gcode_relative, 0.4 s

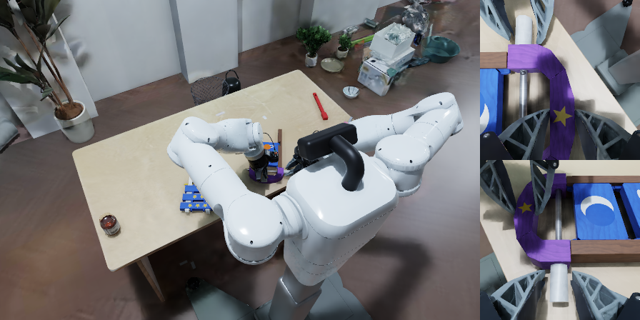R 354 -159 24, 34 56 -76, 86 -52 0, 25. L 367 -59 25, -16 -27 -95, -86 50 0, 23. Camera -277 364 1099, 56 -27 -78, -43 -90 0

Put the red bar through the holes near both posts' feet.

T1 G91 G1 X26.4 Y-62.4 Z32.1 A-1.7 B-0.9 C-15.1 S61.5
T2 G91 G1 X0.0 Y0.0 Z0.0 A0.0 B0.0 C0.0 S0.0
